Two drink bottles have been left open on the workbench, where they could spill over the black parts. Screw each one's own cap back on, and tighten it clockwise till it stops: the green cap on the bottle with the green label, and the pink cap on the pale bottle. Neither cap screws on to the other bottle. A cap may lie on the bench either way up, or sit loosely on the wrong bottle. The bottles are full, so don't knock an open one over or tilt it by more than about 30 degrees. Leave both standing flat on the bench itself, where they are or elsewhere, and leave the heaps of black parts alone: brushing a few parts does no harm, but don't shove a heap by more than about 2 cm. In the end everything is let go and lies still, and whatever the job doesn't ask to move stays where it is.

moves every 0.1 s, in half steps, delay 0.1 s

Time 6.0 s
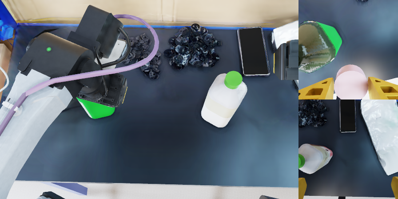C568 R568629321499590545600500502093 L473654316506597523596500472034

L528538498512500495490
L535556492510504495490
L528538494510504495490
L530536500512502493490
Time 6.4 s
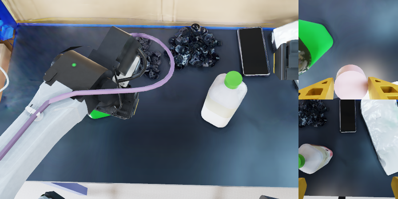C568 R568629321499590545600500502093 L478664313507597522595501469034

L532542502514504493490
L538560493510506495490
L530544496508504495490
L530544502510502495490
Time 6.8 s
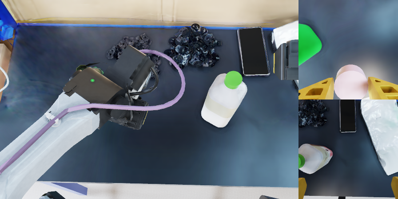C568 R568629321499590545600500502093 L483674311508597524594500465034

L532556504510504495490
L536576494506506498490
L528560496504504498490
L526552502506502496490
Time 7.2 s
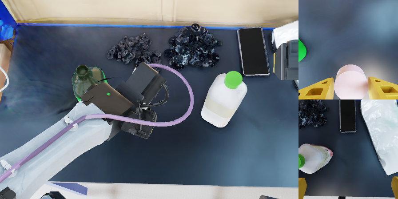C568 R568629321499590545600500502093 L487683309509597524592501462034

L525546508508502495490
L522552502506502496490
L518550501506502498490
L514534501506502498490
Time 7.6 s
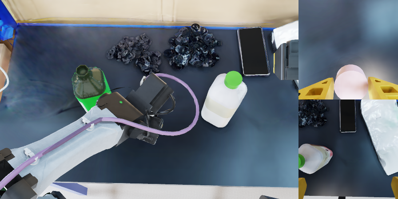C568 R568629321499590545600500502093 L491692309511596525592500460034

L510526503506500498490
L506522504
L502524502
L500524498
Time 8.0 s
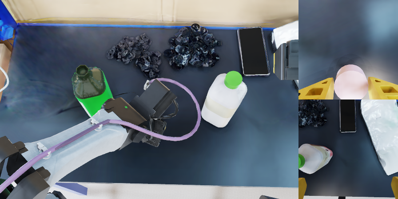C568 R568629321499590545600500502093 L493696309512596526591500459034

L500522498
L500522498
L500522498502502500490
L498518498
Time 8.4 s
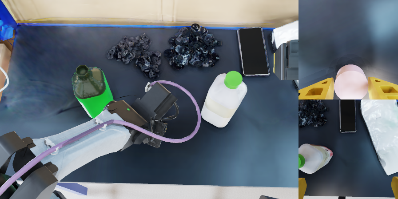C568 R568629321499590545600500502093 L493699310512596527591500459034

L498512496
L498506496
L498506496
L496506494
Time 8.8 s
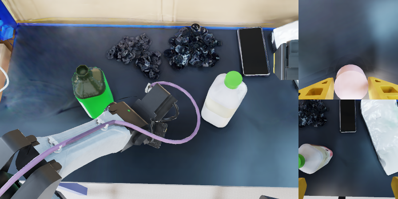C568 R568629321499590545600500502093 L493700310513595527591499459034

L496506494
L496506494
hold
hold
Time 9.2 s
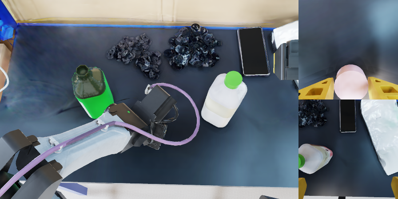C568 R568629321499590545600500502093 L493701309512596527591500459034

hold
hold
L500498500500500500525
L500498500500500500525
L500498500500500500516
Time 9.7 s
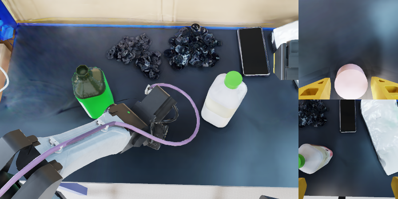C568 R568629321499590545600500502093 L493701309512595527591500459049

hold
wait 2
R486506501498498500495 L496478494
R474512500496498500495 L491458489502498500500
R462520499492498501490 L481432483510496497508
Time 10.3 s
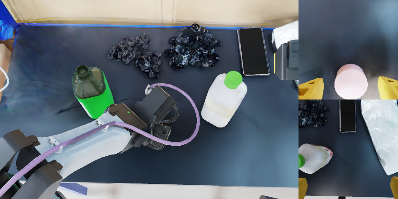C568 R568629321498590544600501502090 L493701309512595527591500459057

R456522499492500501492 L473408482518492495508
R468518500494502498500 L471418484516490495500
R470518500494504498491 L458428479516484497510
R466520500494504498492 L448438476516482499510
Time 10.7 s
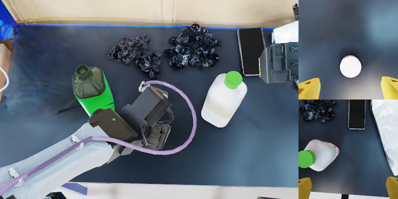C568 R561632320496591540600501507079 L492687308517591537592500460067

R466520500494504498500 L448440476518482499505
R460524503492504499491 L446432480524480496510
R458526505492506499491 L445430482526478496510
R462526505494504498495 L447442482522480496505
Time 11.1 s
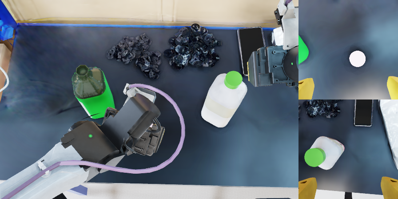C568 R553635320496593537600501509065 L485675305517584551594501466084

R462528505492506497494 L445438484524478496509
R464526506494506496495 L443444484522480496509
R464526506494506496500 L445446484522480496505
R478522506494506496500 L455464489514484497500
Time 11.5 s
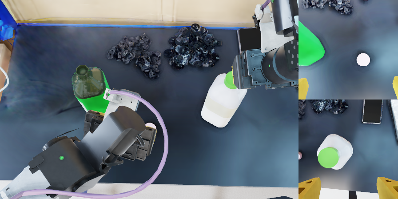C568 R546638319496594533599501510060 L479665303517575563596501473092

R484518505496506496500 L461472491512486499500
R484516505496506498500 L465476492510486499500
R482516505496504498500 L469472492512488497500
R484516505496504496500 L472470494512488495500
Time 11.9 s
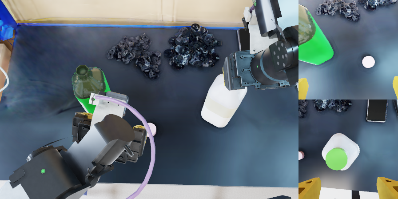C568 R543640319496595532600501510060 L476661302515572568597502477092

R488516505496504496500 L474474494510488495500
R490514505 L476476496510490495500
R492514503 L478474496510490495500
R490514503 L480474495510490495500
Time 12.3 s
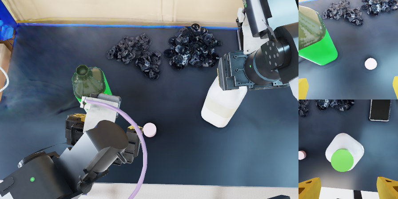C568 R541641319496595530600501510060 L474659301514569571598502479092

R490514503 L480474495508492495500
R492512505 L484478497506492496500
R496510504 L486480499506492496500
R500510506 L490482501506494496500
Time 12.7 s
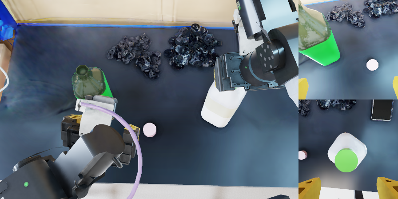C568 R540641319496595530600501509060 L472657301512567573598503481092

R500510504 L492482501504494494500
R500510504 L492482501504494494500
R500510504 L492482501504494494500
R500508504 L492482501504496494500
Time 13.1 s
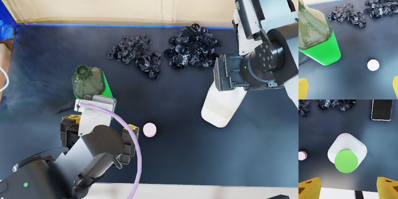C568 R540642319497595530600501509060 L472657301512567574598502482093

R500504502 L496484500504496496500
L498488502
L500494502
hold
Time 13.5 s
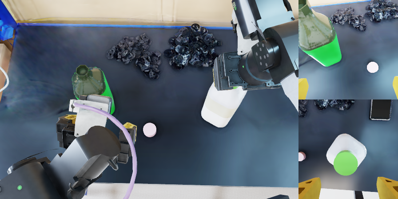C568 R540643320498595530600500508060 L471655301512565575599500484093

hold
hold
R496514504
R492526507
R492524507
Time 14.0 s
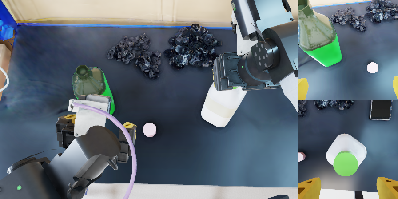C568 R540644320498596529600500508060 L471655301512565575599500484093

R493518511
R495514514
R497516512
R499514510
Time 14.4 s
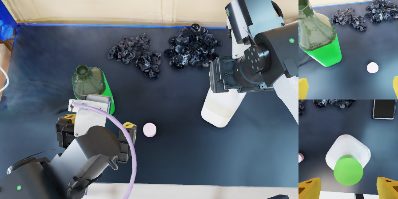C568 R539648321498596528600499508060 L471655301512565575599500484093

R499512510
R499512510
R499514510
R499508508
